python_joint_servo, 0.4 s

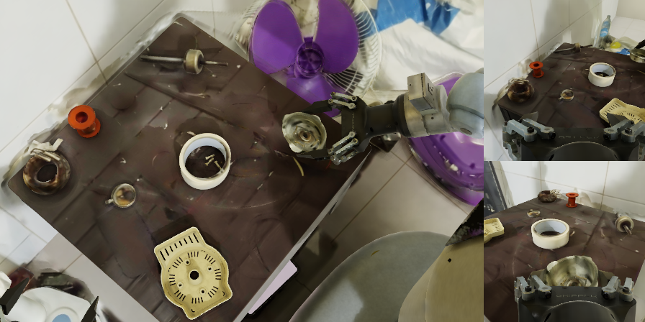R joints -87 69 27 101 2 -7 -32, 376 -132 56, 65 56 -50, 66 -76 0, 80. L joints 69 -31 -25 -85 -30 1 57, 431 315 154, 42 -71 -57, -86 -51 0, 103. Camera 166 228 951, 26 -26 -93, -71 -70 0
right.servo_j([-1.515, 1.197, 0.476, 1.768, 0.040, -0.115, -0.552])
right.gripper.move(0.080)
left.servo_j([1.206, -0.533, -0.442, -1.488, -0.529, 0.018, 0.993])
left.gripper.move(0.103)

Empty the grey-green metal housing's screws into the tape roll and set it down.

right.servo_j([-1.330, 1.164, 0.392, 1.693, 0.030, -0.156, -0.659])
right.gripper.move(0.062)
